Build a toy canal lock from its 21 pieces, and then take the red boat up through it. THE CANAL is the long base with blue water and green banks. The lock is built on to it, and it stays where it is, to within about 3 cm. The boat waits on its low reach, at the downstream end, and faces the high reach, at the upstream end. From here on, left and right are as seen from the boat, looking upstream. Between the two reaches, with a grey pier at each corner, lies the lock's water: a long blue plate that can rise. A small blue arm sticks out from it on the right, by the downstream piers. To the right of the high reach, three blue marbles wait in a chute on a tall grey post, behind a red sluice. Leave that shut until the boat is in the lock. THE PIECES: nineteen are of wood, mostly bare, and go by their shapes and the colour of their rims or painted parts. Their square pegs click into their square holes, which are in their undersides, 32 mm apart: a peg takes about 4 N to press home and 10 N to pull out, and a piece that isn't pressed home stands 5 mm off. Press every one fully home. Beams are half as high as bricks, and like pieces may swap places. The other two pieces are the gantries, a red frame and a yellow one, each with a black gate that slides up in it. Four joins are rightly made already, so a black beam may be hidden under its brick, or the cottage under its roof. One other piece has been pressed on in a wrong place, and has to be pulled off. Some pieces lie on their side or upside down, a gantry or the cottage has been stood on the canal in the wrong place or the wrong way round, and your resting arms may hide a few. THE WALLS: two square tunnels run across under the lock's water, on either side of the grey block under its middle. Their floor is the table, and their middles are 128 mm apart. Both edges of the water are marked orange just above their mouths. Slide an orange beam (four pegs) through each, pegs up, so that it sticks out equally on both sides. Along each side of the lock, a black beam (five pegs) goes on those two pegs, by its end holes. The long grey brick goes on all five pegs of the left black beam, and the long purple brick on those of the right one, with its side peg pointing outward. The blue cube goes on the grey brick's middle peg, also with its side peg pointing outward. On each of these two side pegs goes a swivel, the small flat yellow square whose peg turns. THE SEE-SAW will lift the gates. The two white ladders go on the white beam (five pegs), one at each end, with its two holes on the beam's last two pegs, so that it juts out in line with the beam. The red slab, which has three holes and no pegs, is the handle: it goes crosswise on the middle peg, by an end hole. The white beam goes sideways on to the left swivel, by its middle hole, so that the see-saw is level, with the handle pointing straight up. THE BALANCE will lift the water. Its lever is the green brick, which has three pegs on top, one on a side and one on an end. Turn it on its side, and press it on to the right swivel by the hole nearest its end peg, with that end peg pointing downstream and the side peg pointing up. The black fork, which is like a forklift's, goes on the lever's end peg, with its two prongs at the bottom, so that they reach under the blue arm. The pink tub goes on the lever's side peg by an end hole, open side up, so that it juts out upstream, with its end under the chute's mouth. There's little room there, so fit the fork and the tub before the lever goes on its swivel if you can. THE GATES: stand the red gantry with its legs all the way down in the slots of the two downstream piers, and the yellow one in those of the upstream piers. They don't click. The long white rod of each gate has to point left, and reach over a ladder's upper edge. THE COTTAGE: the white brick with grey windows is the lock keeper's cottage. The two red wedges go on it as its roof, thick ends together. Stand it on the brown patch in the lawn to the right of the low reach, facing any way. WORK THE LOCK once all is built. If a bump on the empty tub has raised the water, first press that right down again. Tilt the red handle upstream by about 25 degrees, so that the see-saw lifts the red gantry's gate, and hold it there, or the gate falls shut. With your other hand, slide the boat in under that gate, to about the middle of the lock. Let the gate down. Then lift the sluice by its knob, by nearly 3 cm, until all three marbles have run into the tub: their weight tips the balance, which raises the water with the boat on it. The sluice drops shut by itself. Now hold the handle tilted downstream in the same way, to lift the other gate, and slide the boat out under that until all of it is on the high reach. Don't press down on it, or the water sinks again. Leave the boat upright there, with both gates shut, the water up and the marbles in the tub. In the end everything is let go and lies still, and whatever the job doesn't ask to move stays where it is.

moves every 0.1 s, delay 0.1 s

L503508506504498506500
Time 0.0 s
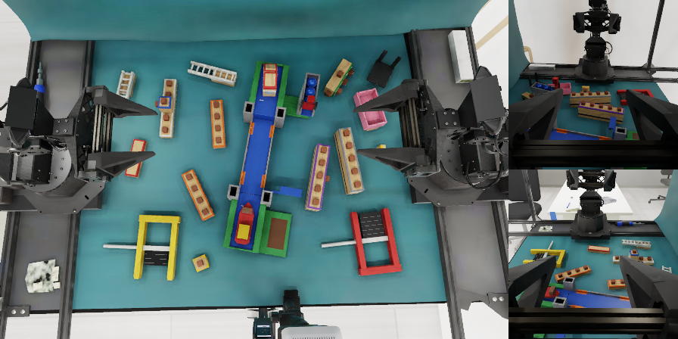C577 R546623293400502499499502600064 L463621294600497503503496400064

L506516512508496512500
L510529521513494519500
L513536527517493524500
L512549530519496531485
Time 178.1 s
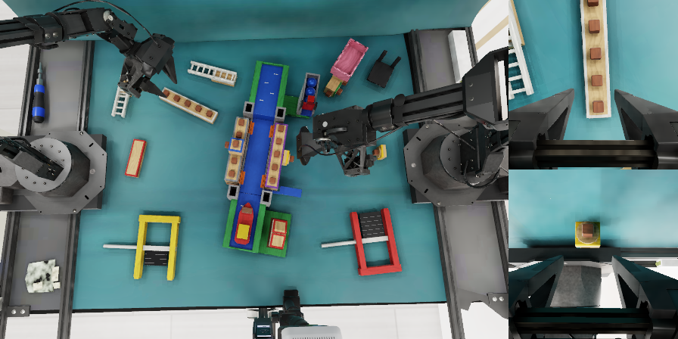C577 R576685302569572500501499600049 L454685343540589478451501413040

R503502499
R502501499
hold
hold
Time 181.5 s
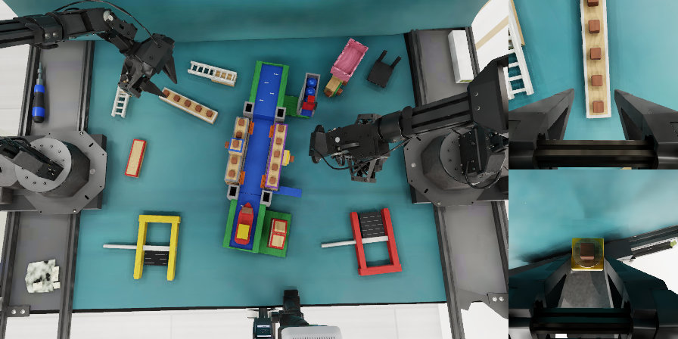C577 R582688300568571518515463592030 L454685343540589478451501413040

R470495487539507521490
R469497486536509525490
R468499485534510527490
R467500483531512531490
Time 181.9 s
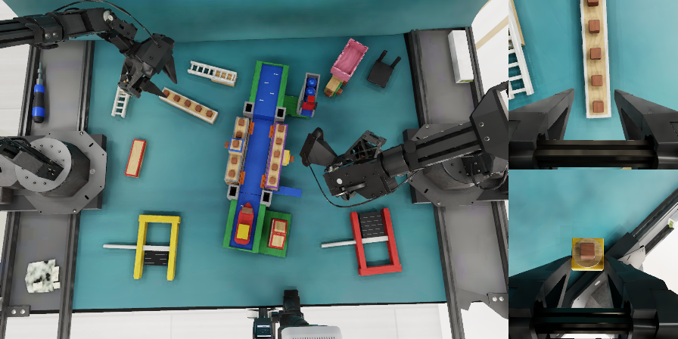C577 R572688296551572546545432558030 L454685343540589478451501413040

R467500482528512533490
R467500479525513536490
R467500477522512538490
R468500472518512540490
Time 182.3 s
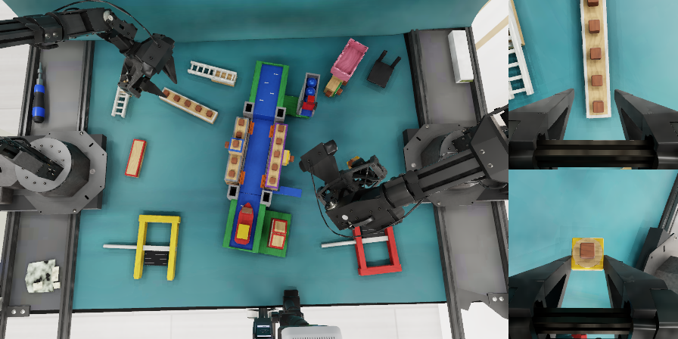C577 R561689289530572562580446524030 L454685343540589478451501413040

R468499470516512541490
R471498468512511539490
R474497469508510537490
R479501473504507530490
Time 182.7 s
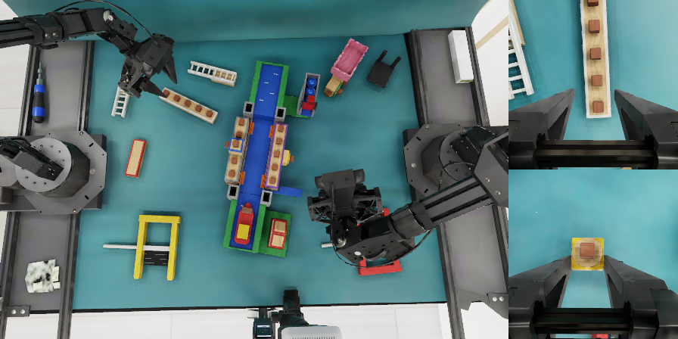C577 R554689281511571569598481504030 L454685343540589478451501413040

R483506477502504523490
R488512486501502513490
R493515492500499506490
R494510496
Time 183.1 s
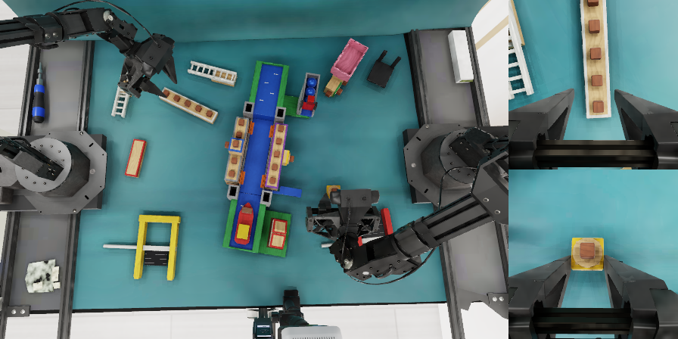C577 R550693276501571571600500499030 L454685343540589478451501413040

R496503497
R497499497
R498498498
R498498498
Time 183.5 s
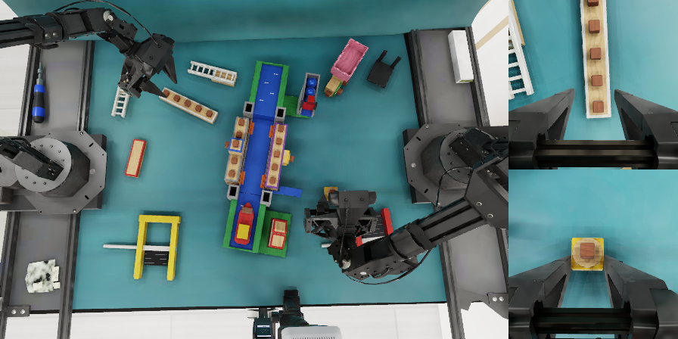C577 R550694276500571571600500500030 L454685343540589478451501413040

R498498498
R498498497
R498498498
R499498498
R498498499
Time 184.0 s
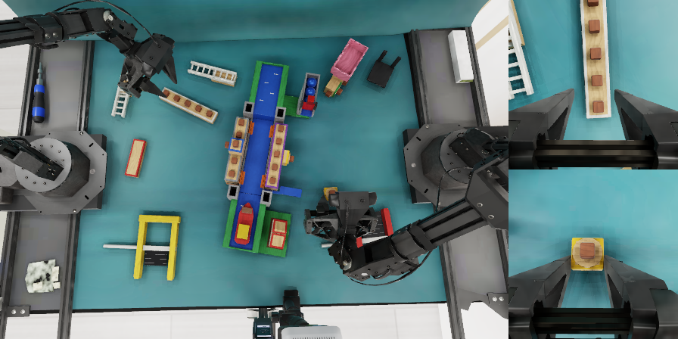C577 R549694276499571571600501501030 L454685343540589478451501413040

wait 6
R500505499
R501512500
R501514500
R501514501
R502510501
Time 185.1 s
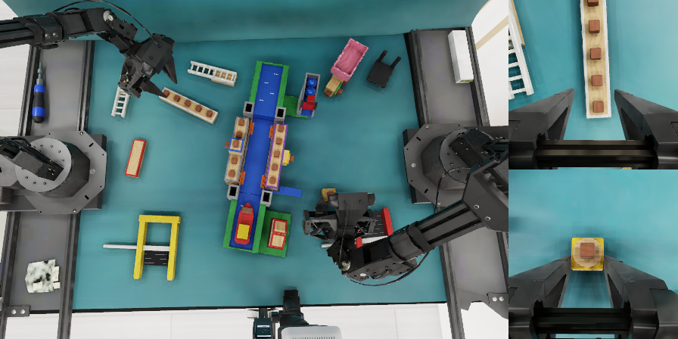C577 R549697275498571570600502500030 L454685343540589478451501413040

R502507501
R502505501
R503505501
R502504501
R502504501
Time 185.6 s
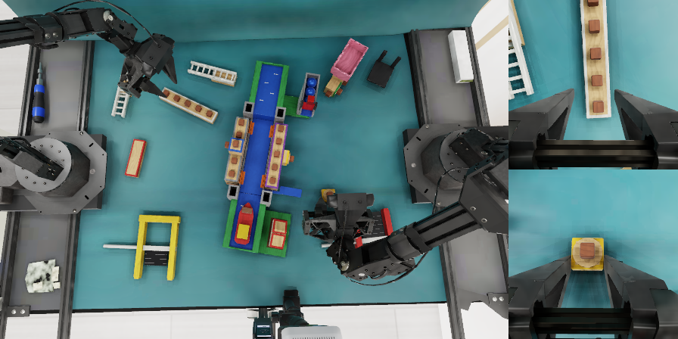C577 R549697275498571570600502500030 L454685343540589478451501413040

R502503501
R501502501
hold
hold
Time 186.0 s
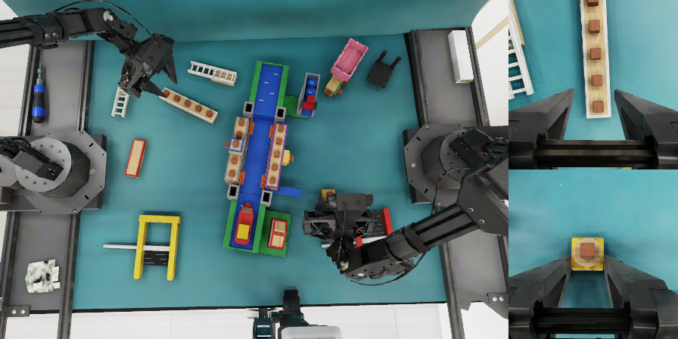C577 R549698275499571570600501501030 L454685343540589478451501413040

R501500500500500500520
R500500500500500500520
R500496496500500500514
R500492492
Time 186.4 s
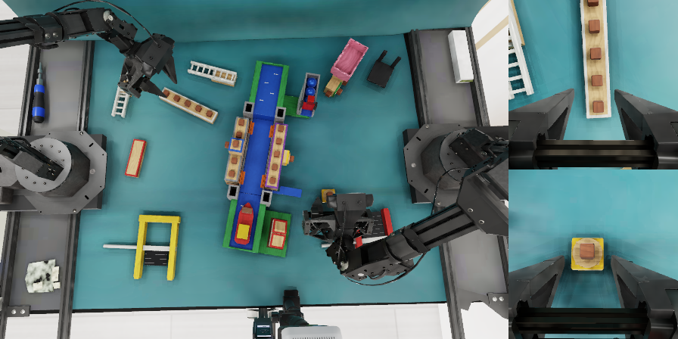C577 R549698275499571571600501501048 L454685343540589478451501413040

R500485486
R499480480
R498478480
R497479481
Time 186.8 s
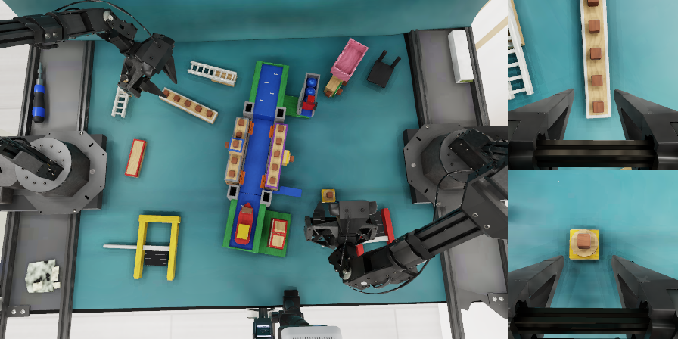C577 R550694271500570572600500500048 L454685343540589478451501413040

R496484488
R497489493
R497492496
R497493496
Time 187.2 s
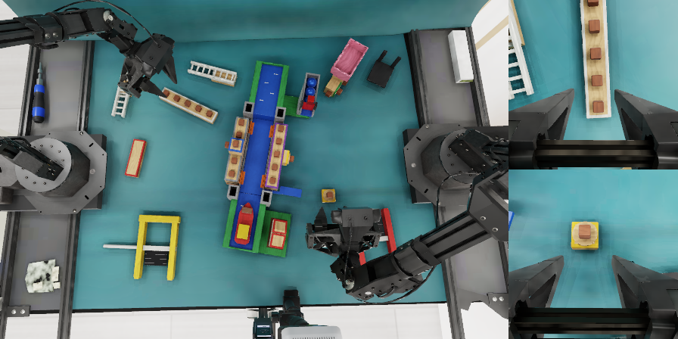C577 R550692268500570572600500500048 L454685343540589478451501413040

R497494497
R496493497
R497495497
R498497499
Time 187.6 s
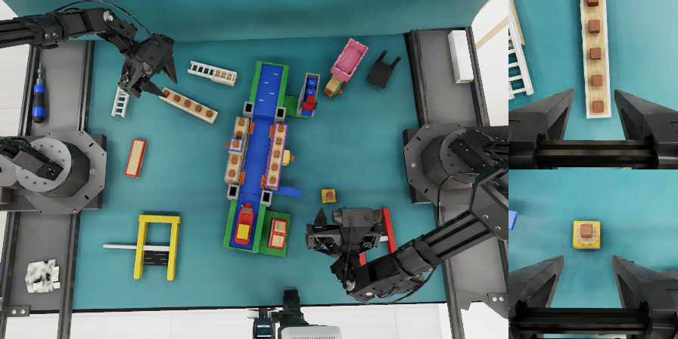C577 R549690268499571571600501500048 L454685343540589478451501413040

R499499500
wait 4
R500491497496499503500 L501485501
R500482494492497507500 L503470503501500501500
R502472488487493510500 L505454504
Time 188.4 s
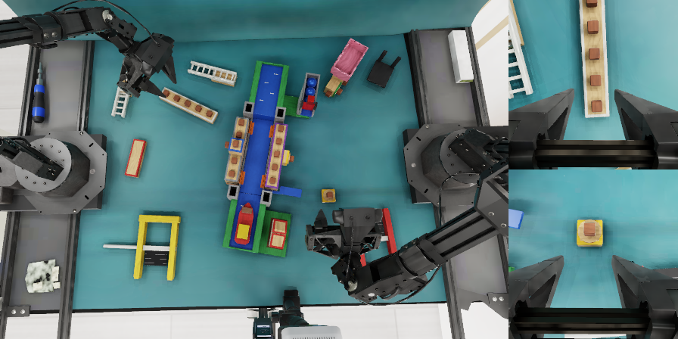C577 R548687266495574567600505501048 L453681343540589478451500413040

R506467484485491512500 L506445503
R510461480481488514500 L524448502502498505509
R513458479478486516500 L542454501502494510509
R516457480476486517500 L562471495504493511505
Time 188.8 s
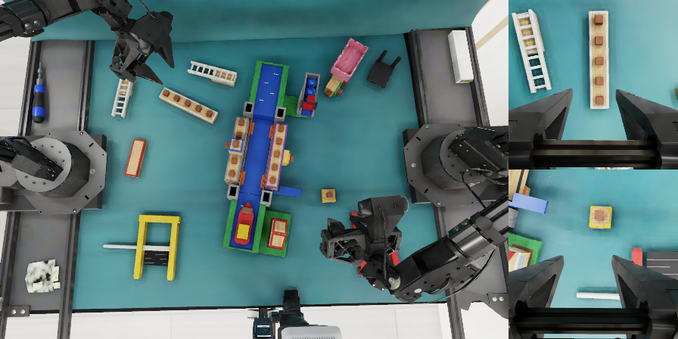C577 R551670258470586542595528511048 L463662343534592481458497409047

R519458482476485516500 L572488491504492510500
R521460485476485516500 L574498486505491507500
R524462487475485516500 L575500482506491505500
R526465489475484515500 L574499475507491502500
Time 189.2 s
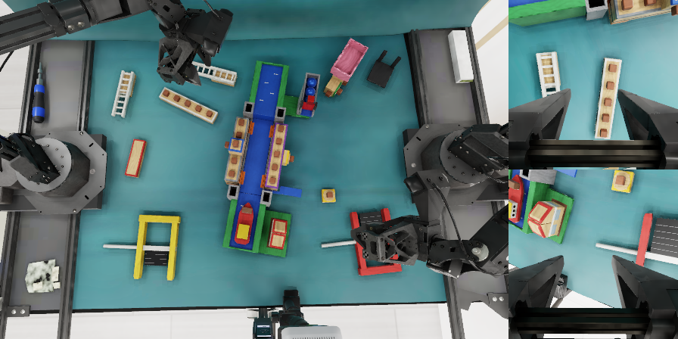C577 R559652253447584507584552514048 L488661336526596489470497405047

R527467490476484515500 L573499470507491500500
R525472492478485513500 L570498463506491497500
R524476493479486512500 L567498459505491495500
R521483495483488510500 L563498455504492493500
